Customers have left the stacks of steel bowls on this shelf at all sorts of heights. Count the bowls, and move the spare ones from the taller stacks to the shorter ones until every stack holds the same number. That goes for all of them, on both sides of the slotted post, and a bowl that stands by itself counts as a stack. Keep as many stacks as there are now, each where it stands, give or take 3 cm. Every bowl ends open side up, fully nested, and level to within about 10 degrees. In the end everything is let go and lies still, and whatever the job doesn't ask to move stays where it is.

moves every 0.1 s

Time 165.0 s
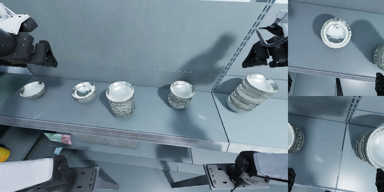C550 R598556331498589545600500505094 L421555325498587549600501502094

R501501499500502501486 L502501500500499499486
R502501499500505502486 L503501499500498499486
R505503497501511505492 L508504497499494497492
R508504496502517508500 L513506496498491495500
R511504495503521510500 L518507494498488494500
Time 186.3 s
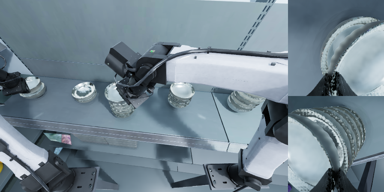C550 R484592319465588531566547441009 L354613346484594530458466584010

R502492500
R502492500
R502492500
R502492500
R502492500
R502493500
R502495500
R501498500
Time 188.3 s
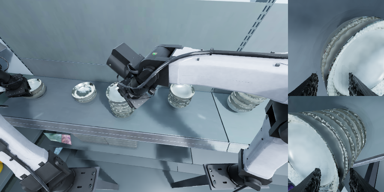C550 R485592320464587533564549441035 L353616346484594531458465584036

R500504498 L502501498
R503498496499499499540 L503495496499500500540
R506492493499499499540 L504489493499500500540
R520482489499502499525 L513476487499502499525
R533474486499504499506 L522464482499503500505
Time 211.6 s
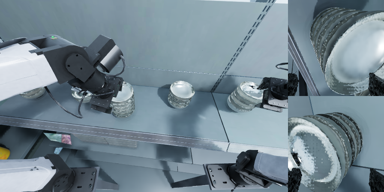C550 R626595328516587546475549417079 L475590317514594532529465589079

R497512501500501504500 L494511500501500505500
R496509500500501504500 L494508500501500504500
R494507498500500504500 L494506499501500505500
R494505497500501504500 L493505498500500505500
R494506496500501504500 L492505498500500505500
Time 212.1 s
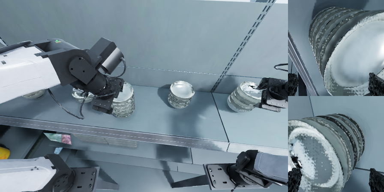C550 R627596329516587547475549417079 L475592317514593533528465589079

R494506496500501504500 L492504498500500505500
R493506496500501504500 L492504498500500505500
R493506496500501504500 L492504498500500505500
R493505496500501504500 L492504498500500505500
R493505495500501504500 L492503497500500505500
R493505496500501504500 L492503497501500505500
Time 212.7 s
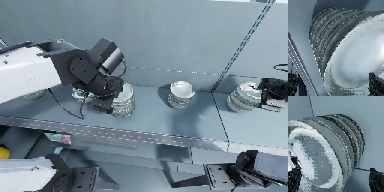C550 R627596329516587547475550417079 L475592318513594533529465589079

R493505496500501504500 L493503497500500504500
R494505496500501504500 L493503497500500504500
R493505496500501504500 L493503497500500504500
R493505495500501504500 L494503497500500504500
R493505495500501504500 L494503497500500504500
R493505495500501504500 L493503497500500504500
R493504496500501504500 L493503497500500504500
R493504496500501504500 L494503497500500503500
R494502496500501503500 L494503496500500503500
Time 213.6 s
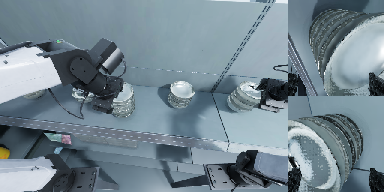C550 R626597328516587546475549417079 L475592318513594533529465589079

R494502497500501503500 L494503496500500503500
R494502497500501503500 L494503496500500503500
R494502497500501503500 L494502497500500503500
R495502497500501503500 L494502497500500503500
R495502496500501503500 L495501497500500503500
R495501497500501503500 L495501497
R495501497500500503500 L495501497
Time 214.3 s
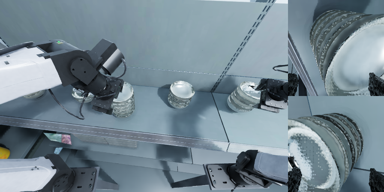C550 R626597328516587546474549417079 L474593318512594533529465589079

R494502498500500503463 L493501497500500503463
R494504498500500503463 L491501496500500503463
R494504498500500503460 L492501496500501502460
R494503498500501503460 L493501496500501502460
R495501499501501502467 L494499497500501502467
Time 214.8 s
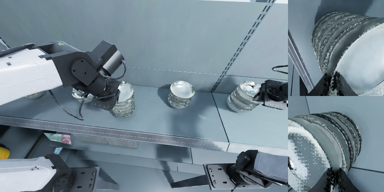C550 R626598328515588546474548416011 L474594317511594532529466589011

R496501499501501502489 L495498497501501501489
R497501499501500502491 L495497497501501501490
R497500499501500502491 L495497497501500501490
R497500499501500502491 L495497498
R496493499 L495491498
R496486499 L495486497
R494467498 L493469498
R491450498501499502491 L493453500
R479447499502496501491 L485449503502498500490
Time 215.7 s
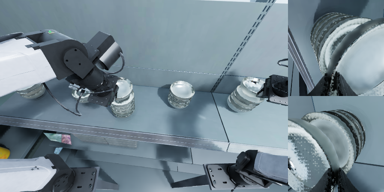C550 R625589329515587547475550417010 L473586318512593534528464589011

R465458496500493502491 L477459502500497501490
R463477490498494503491 L474477497497498503490
R461484486498494503491 L470486496496498503490
R461485487499494501491 L467489498497497502490
R459484489500493500491 L464489501498496500490
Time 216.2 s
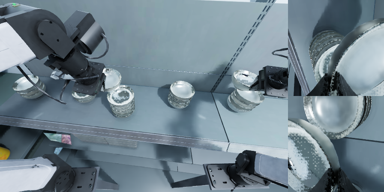C550 R609583329506587548486548414010 L461580321506594534521466592011

R459486489500494500491 L464488503500496499490
R461488489500495500491 L465487502501497498490
R463490489500496500491 L468486502502498498490
R463490489500496499491 L468487501502499498490
R464491489500496499491 L468488501502499498490
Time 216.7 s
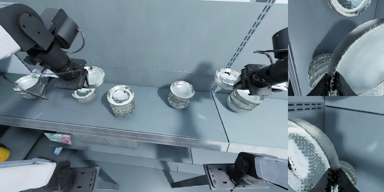C550 R592580328499587548498548413010 L447580325502595533511467594011

R466491489500496499491 L469489502503499498490
R467490490501496499491 L469490503503498498490
R467488490501497499491 L469491504503498498490
R467487492502497499491 L470492505502498498490
R467486494502497499491 L470493508502498498490
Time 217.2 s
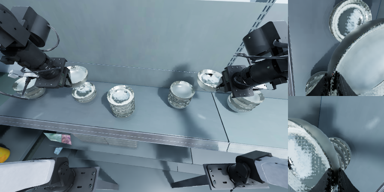C550 R574580325491588547512547413010 L430580326498595532501468595011

R467486496502497499491 L470494511503499498490
R469488497501497499491 L471493513503499499490
R468489497501497499491 L470491516505498499490
R468489498501497499491 L469490519506498499490
R468489498501496499491 L468490520506498499490
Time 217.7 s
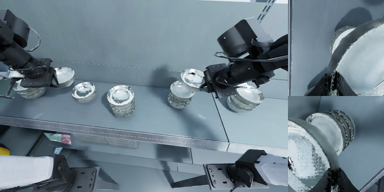C550 R555578323484588545524548416010 L415582328496596528491471595011

R467489499501496499491 L467490521506497500490
R466488500502496499491 L467490521507497500490
R466488500502496499491 L467490521507497500490
R466488501502495499491 L465490521507497500490
R465488502503495499491 L464490522507497500490
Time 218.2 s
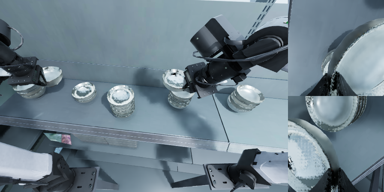C550 R538577322479588542536547419010 L400584331493596528482472594011

R466488502503495499491 L465490521507497500490
R464488501503495500491 L464490521507497501490
R463487502503494500491 L464490521507496501490
R463487503503494500491 L464490521506496501490
R462488503503494500491 L463491521506496501490
